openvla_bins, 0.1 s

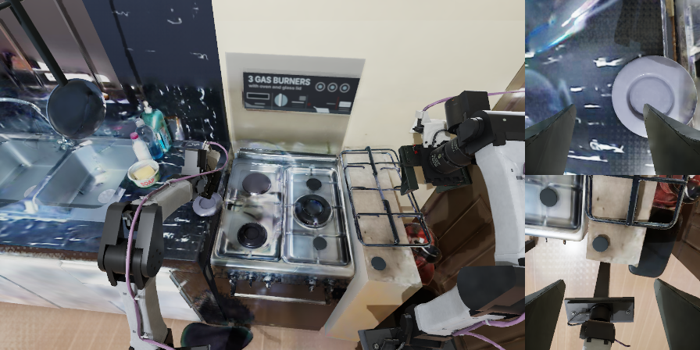R 388 32 654, -1 29 96, 100 -6 3, 87. L -230 41 948, -12 -9 99, 92 37 15, 64. Camera 821, -3 -67 -74

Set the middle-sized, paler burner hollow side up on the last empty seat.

128 128 128 128 128 128 255 149 133 129 129 105 147 189
